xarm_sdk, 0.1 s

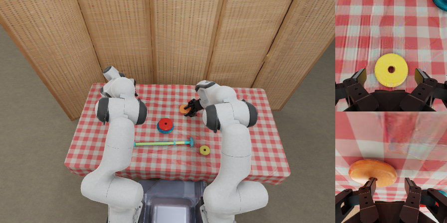R 636 -84 29, 2 68 -73, -100 -1 -4, 52. L 690 288 62, 0 -42 -91, -100 -1 0, 85. Camera -182 23 1198, 57 2 -82, 5 -100 1
right.set_servo_cartesian([636.1, -83.5, 28.8, -176.7, 42.9, -87.1])
right.set_gripper_position(519)
left.set_servo_cartesian([689.8, 288.0, 62.3, 179.9, -24.9, -89.5])
left.set_gripper_position(848)

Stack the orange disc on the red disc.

right.set_servo_cartesian([638.5, -82.6, 26.6, -176.3, 43.1, -87.0])
right.set_gripper_position(488)
left.set_servo_cartesian([689.8, 288.0, 62.3, 179.8, -24.9, -89.5])
left.set_gripper_position(850)
